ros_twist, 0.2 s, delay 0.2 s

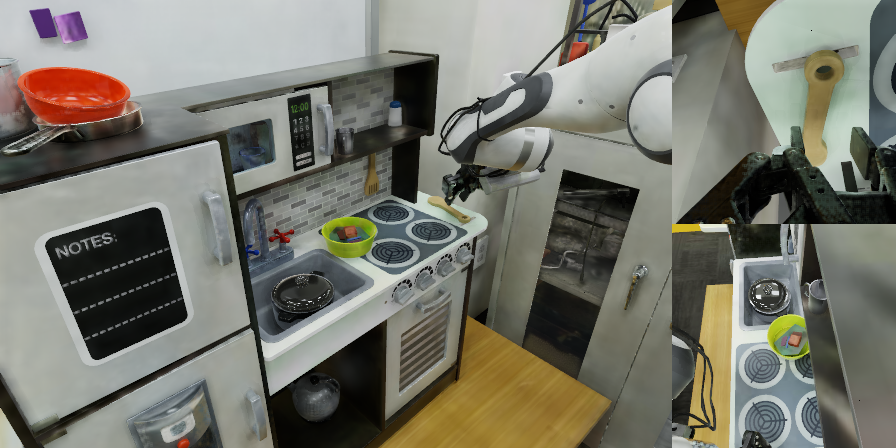R 777 -398 117, 46 -12 -88, 24 97 0, 40. Camera 199 424 584, 69 -54 -48, -63 -78 -4

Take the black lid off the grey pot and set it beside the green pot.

twist: {linear: {x: 0.002, y: 0.252, z: 0.032}, angular: {x: -0.01, y: 0.08, z: 0.16}}
gripper: {position: 0.050}
